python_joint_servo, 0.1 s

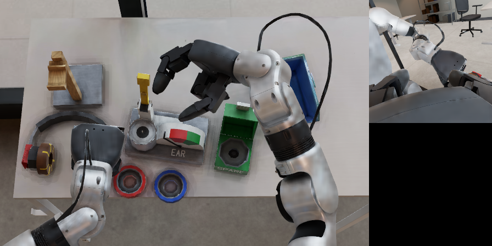R joints -76 -26 29 37 14 38 53, 347 14 276, -62 76 -20, 78 58 -21, 54, tips -27 54 130, -29 117 127, -56 47 56. L joints -35 44 -53 -19 51 53 -31, 301 127 107, -2 1 -100, 95 -31 -2, 43, tips 12 52 126, 11 102 132, 44 34 51. Camera 39 1 1029, 34 -1 -94, -3 -100 0
right.servo_j([-1.334, -0.458, 0.498, 0.641, 0.241, 0.668, 0.929])
right.gripper.move(0.054)
right.move_thumb(-0.027, 0.054, 0.130)
right.move_index(-0.029, 0.117, 0.127)
right.move_middle(-0.056, 0.047, 0.056)
left.servo_j([-0.611, 0.776, -0.928, -0.333, 0.894, 0.924, -0.543])
left.gripper.move(0.043)
left.move_thumb(0.012, 0.052, 0.126)
left.move_index(0.011, 0.102, 0.132)
left.move_middle(0.044, 0.034, 0.051)

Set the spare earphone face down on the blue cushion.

right.gripper.move(0.060)
left.servo_j([-0.606, 0.748, -0.988, -0.391, 0.971, 0.974, -0.565])
left.gripper.move(0.024)
